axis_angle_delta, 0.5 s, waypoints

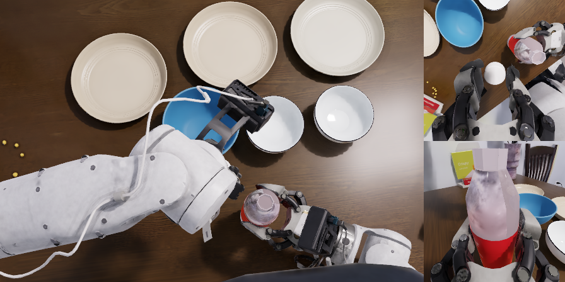R 305 -59 138, 50 86 11, 87 -50 0, 63. L 347 -7 268, 21 -22 -95, -72 -70 0, 32. Camera 191 25 1045, 25 -3 -97, -12 -99 0

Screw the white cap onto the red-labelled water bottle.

right position: 0.0 0.0 0.0; rotation: -0.22 -0.19 0.96 0.1; gripper: 2.3
left position: -6.5 -5.4 1.1; rotation: 0.01 -0.02 -1.00 8.8; gripper: 0.0
